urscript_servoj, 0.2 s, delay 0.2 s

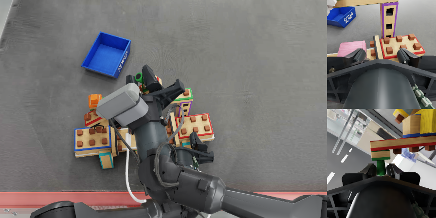R joints 65 91 -74 90 -58 -112, 342 13 314, 98 14 -15, -20 82 -53, 18. L joints -71 116 -77 75 61 66, 302 -78 90, 88 -2 -47, -4 -100 -3, 62. Camera -6 -4 840, 46 -5 -88, -4 -100 3
servoj([1.1358, 1.5878, -1.2947, 1.5657, -1.0176, -1.9621]) # right
rq_move(202) # right
servoj([-1.2309, 2.0257, -1.3375, 1.3092, 1.0707, 1.1496]) # left
rq_move(72) # left

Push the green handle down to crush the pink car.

rq_move(213) # right
servoj([-1.2266, 1.9950, -1.3338, 1.2980, 1.1242, 1.1503]) # left
